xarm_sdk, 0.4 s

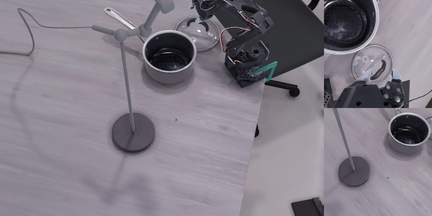R 65 -173 112, 12 -30 -95, -5 -95 30, 38. Camera 529 541 990, -23 -46 -86, -90 44 0
arm.set_servo_cartesian([65.2, -173.0, 112.2, 162.5, -7.6, -0.4])
arm.set_gripper_position(284)

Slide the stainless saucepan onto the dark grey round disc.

arm.set_servo_cartesian([83.1, -167.4, 111.7, 166.2, 1.2, 31.7])
